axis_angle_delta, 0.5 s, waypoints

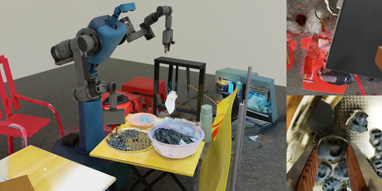R 150 -197 27, 2 -5 -100, 88 47 0, 21. L 276 490 410, -2 -1 -100, 1 -100 1, 68. Camera 905 -1736 895, -32 88 -34, 94 35 0

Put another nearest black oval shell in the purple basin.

right position: 12.1 -1.6 4.5; rotation: -0.15 -0.21 0.97 30.0; gripper: 1.8
left position: 0.0 0.0 0.0; rotation: -0.38 0.89 -0.27 0.1
